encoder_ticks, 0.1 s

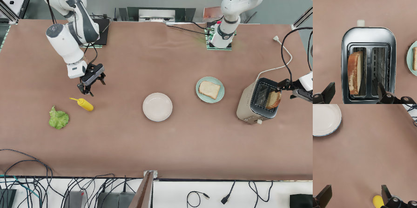R joints -14 -4 36 -135 10 152 -42, 539 -296 243, 30 18 -94, 81 -56 16, 84. L joints 24 8 -6 -109 -1 115 43, 555 700 271, -2 -4 -100, -40 -92 5, 73. Camera 873 28 1045, -31 0 -95, -1 100 0
1893,1999,2459,512,2160,3782,1574,84,2318,2133,1985,809,2032,3353,2534,73

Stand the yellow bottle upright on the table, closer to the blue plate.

1869,1970,2365,481,2296,3733,1402,84,2318,2133,1985,809,2032,3353,2534,74
